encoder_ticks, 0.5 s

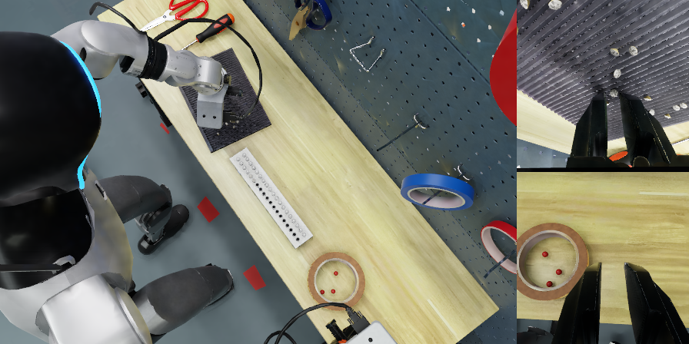R joints -6 -36 -20 9 16 36 33, 264 -324 102, 70 7 -71, 10 -99 -1, 17. L joints -61 42 -79 36 37 3 -48, 303 211 19, 22 22 -95, -77 64 -3, 11. Camera 144 -193 873, 15 23 -96, 85 -53 0
1979,1643,1821,2150,2235,2460,2422,17,1358,2525,1148,2455,2467,2078,1499,11

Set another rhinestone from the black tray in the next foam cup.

1979,1643,1821,2150,2235,2460,2422,17,1358,2524,1143,2454,2469,2076,1500,2
